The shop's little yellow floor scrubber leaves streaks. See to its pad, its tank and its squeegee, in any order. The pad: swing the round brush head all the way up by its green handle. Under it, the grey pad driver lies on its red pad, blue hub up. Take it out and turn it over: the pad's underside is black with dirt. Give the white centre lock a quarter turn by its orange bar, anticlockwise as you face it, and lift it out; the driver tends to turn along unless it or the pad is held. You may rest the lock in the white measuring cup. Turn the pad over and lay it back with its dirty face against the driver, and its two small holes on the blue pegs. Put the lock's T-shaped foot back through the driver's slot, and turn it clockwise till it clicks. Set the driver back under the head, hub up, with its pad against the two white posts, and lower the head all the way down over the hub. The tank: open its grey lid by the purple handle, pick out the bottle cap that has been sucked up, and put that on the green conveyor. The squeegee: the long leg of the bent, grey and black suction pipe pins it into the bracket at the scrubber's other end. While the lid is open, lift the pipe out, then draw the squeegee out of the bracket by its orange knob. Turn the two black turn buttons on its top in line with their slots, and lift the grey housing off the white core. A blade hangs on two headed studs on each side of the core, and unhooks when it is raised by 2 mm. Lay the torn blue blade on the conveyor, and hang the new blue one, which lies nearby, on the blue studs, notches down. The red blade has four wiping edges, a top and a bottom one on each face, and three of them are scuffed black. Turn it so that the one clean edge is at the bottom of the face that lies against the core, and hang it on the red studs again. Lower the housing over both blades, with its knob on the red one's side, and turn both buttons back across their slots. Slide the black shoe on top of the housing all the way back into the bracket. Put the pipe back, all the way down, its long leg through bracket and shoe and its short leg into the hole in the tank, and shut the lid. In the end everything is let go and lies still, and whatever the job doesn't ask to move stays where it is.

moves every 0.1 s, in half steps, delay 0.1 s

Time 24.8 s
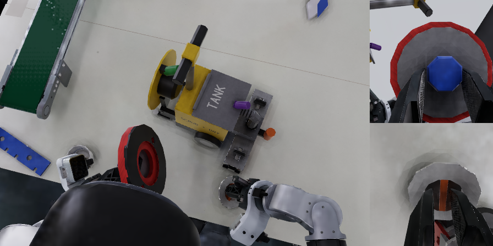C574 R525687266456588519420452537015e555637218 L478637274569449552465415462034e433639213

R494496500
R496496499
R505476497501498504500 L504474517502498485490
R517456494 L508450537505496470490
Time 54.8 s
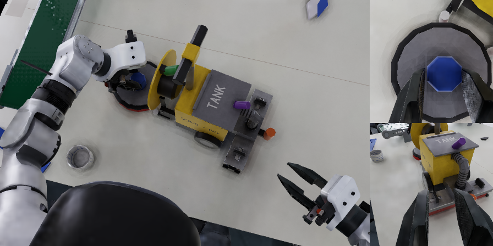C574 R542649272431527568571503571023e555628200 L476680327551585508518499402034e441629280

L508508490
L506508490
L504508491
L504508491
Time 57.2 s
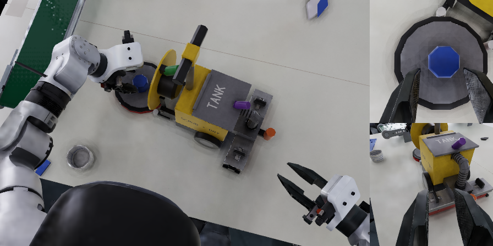C574 R542649272431527568571503571023e555628200 L472677324551585510518501402044e433630274

L499396438569492464500
L528372441583492454500
L541360452590486448494
L546360461594482447494
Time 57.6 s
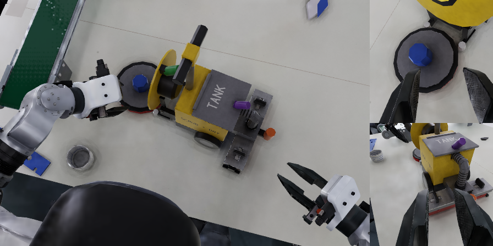C574 R542649272431527568571503571023e555628200 L472664311565562544529533410042e419635254

L561376474592482449495
L568394483589480454500
L578430499579484463500
L583464503565488473500
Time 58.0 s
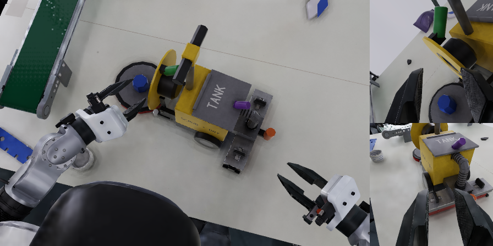C574 R542649272431527568571503571023e555628200 L484644309569508572554561442038e422642241

L553494505538492488500
L527510493514498498500
L504512491
L502508493
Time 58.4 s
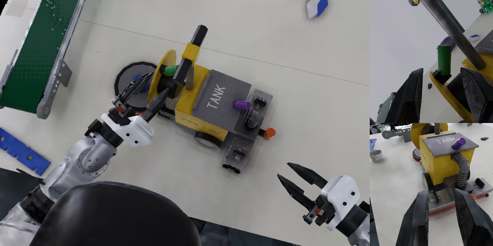C574 R542649272431527568571503571023e555628200 L491643310567492574559567455038e429646242

L500506494
L500506494
L500506494
L501502496
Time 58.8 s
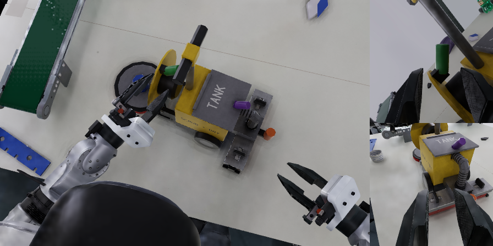C574 R542649272431527568571503571023e555628200 L491643310566493574558567454038e429646241

hold
hold
hold
L513496511
L523494519500498500500
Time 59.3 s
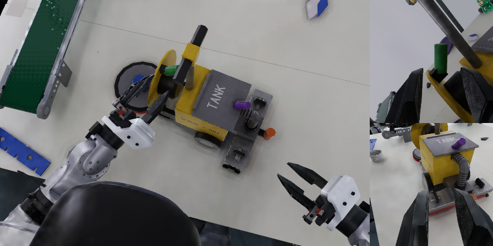C574 R542649272431527568571503571023e555628200 L491643310566492574559567454038e429647241

L527498524
L520508522
L515506519
L513506517499498502500
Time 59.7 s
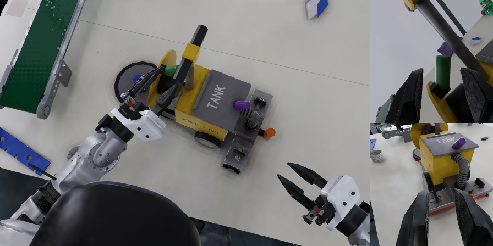C574 R542649272431527568571503571023e555628200 L495642313566491575560567455038e433648245

L512504514
L512504514
L510502514
L510504516
